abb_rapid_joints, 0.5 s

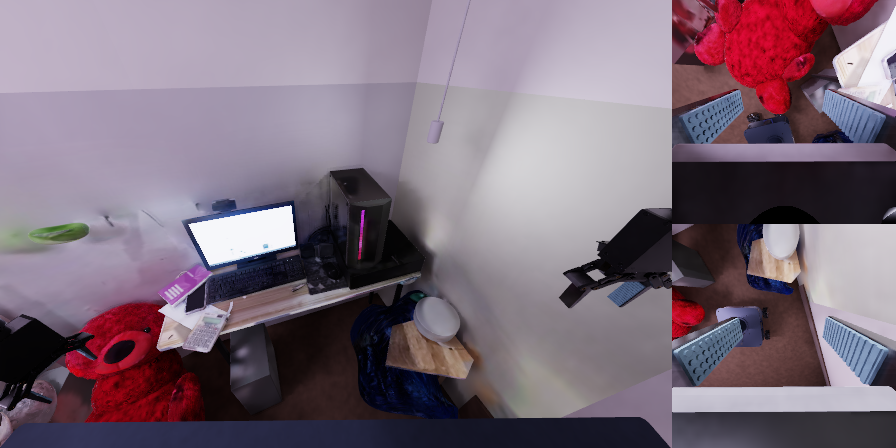R joints 32 5 -104 100 121 21, 352 -492 500, 1 -2 -100, 0 -100 2, 84. L joints 9 -24 -103 89 -81 115, 321 653 239, 0 0 -100, 97 -25 0, 84. Torso joints 378. Base. Head 0 37. Camera 109 1 873, 80 -1 -60, -1 -100 0
T_ROB_R: MoveAbsJ [32.4,4.6,-103.9,99.8,120.5,20.6], vmax, fine, tool0;
T_ROB_R: g_MoveTo 84.4;
T_ROB_L: MoveAbsJ [9.3,-24.1,-103.5,88.5,-80.8,115.3], vmax, fine, tool0;
T_ROB_L: g_MoveTo 84.4;
Set_torso [378.0];
Set_base [0.0,0.0,0.0];
Set_head [0.0,37.4];

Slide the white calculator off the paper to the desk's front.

Set_base [25.5,1.3,-1.6];
